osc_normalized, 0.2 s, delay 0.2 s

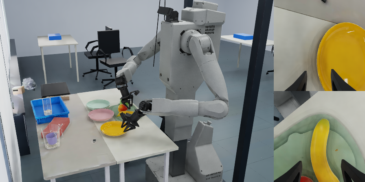R 368 -86 85, -29 21 -93, 59 81 0, 59. L 510 196 64, 60 -28 -75, 7 -92 39, 35. Camera 985 1688 892, -33 -88 -34, -94 35 0

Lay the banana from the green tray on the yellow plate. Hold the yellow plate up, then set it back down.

[-0.028, 0.004, -0.066, -0.011, 0.009, 0.001, -0.29, 0.036, -0.010, -0.038, -0.010, 0.005, -0.002, 0.20]
